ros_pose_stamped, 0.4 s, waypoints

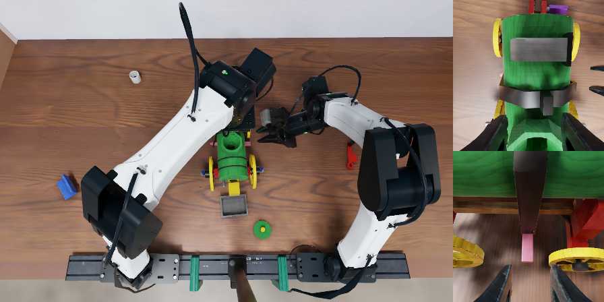R 354 -72 86, -5 82 -57, 100 5 -1, 24. L 340 22 201, 24 2 -97, 6 -100 -1, 38. Camera 56 27 794, 34 0 -94, 0 -100 0
right_pose: {position: {x: 0.3539, y: -0.0720, z: 0.0861}, orientation: {x: -0.611, y: -0.642, z: -0.317, w: 0.338}}
right_gripper: {position: 0.0236}
left_pose: {position: {x: 0.3395, y: 0.0216, z: 0.2012}, orientation: {x: -0.992, y: -0.030, z: -0.122, w: 0.009}}
left_gripper: {position: 0.0376}

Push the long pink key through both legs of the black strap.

right_pose: {position: {x: 0.3539, y: -0.0727, z: 0.0849}, orientation: {x: -0.611, y: -0.641, z: -0.318, w: 0.340}}
right_gripper: {position: 0.0238}
left_pose: {position: {x: 0.3406, y: 0.0185, z: 0.2098}, orientation: {x: -0.990, y: -0.028, z: -0.137, w: 0.003}}
left_gripper: {position: 0.0378}
